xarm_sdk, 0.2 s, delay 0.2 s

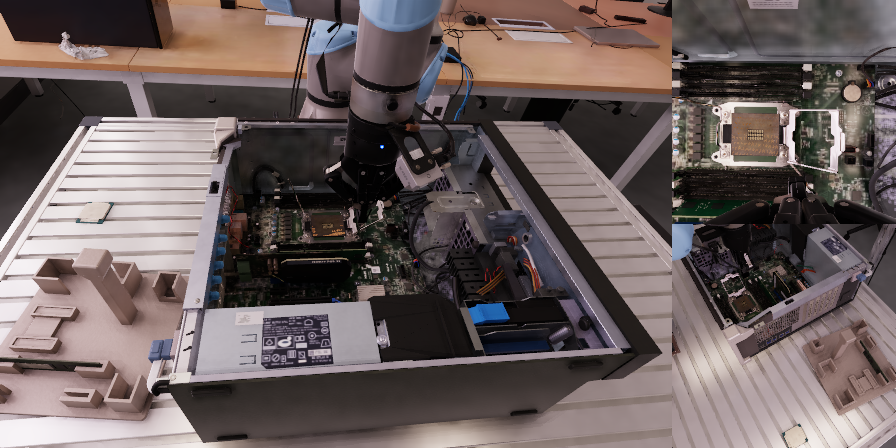R 356 13 76, 0 0 -100, -1 100 0, 0. Camera 756 -92 474, -68 11 -72, 9 99 7
arm.set_servo_cartesian([356.1, 13.3, 76.4, -179.9, 0.0, -179.5])
arm.set_gripper_position(5)

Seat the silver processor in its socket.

arm.set_servo_cartesian([355.9, 8.6, 87.7, -179.9, 0.1, -179.7])
arm.set_gripper_position(2)
